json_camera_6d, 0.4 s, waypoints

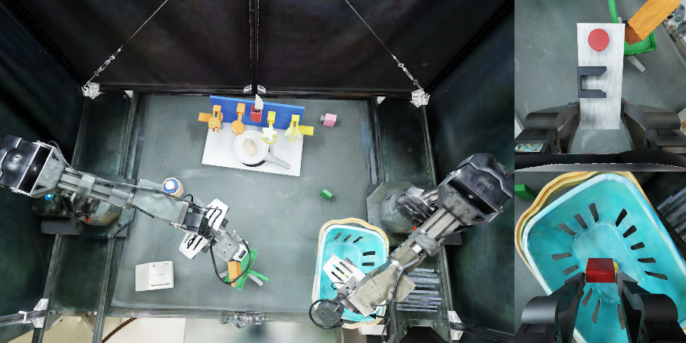R 245 256 841, 19 3 98, 74 65 -16, 31. L -107 172 870, 27 40 88, -58 79 -18, 40. Camera 1043, 1 -30 -95
{"right": {"position": [0.245, 0.256, 0.841], "rotation": [0.643, -0.759, -0.102, 0.742, 0.651, -0.162], "gripper": 0.031}, "left": {"position": [-0.107, 0.172, 0.870], "rotation": [0.769, 0.458, -0.446, -0.579, 0.795, -0.182], "gripper": 0.040}}

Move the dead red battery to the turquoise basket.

{"right": {"position": [0.248, 0.266, 0.874], "rotation": [0.628, -0.770, -0.114, 0.749, 0.637, -0.182], "gripper": 0.000}, "left": {"position": [-0.107, 0.172, 0.870], "rotation": [0.771, 0.452, -0.449, -0.574, 0.799, -0.180], "gripper": 0.000}}
